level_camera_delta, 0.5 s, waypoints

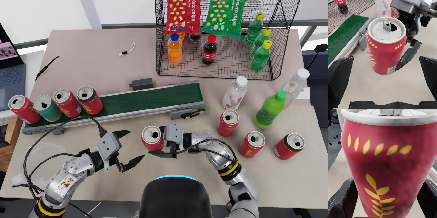R -68 717 266, -97 24 9, 7 -6 100, 66. L -114 641 229, 76 39 51, 54 5 -84, 80. Camera 853, -4 88 47, 100 4 0

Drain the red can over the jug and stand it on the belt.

R500499500500500500484 L523508512499499500501
